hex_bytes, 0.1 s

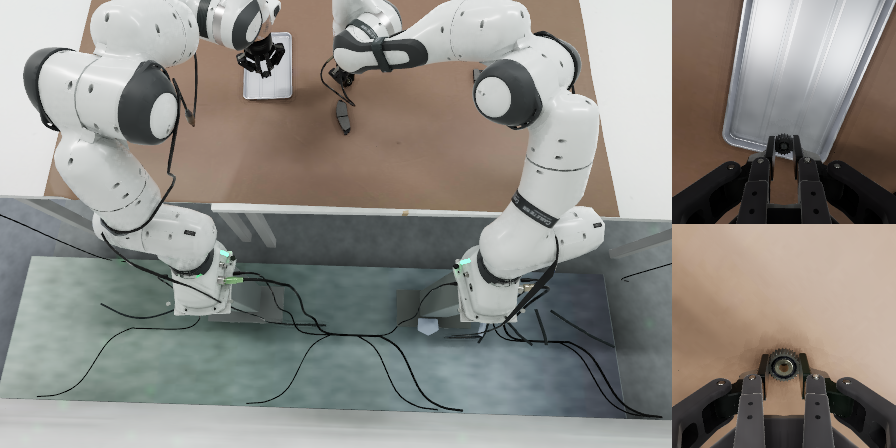R 43 1055 773, 0 100 0, 72 0 69, 29. L -198 1000 757, 0 100 0, 95 0 31, 20. Camera 1069, 1 96 29, 100 -1 0

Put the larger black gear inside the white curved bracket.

7FF8017A2800800800FFD7EA876807801800807FFF
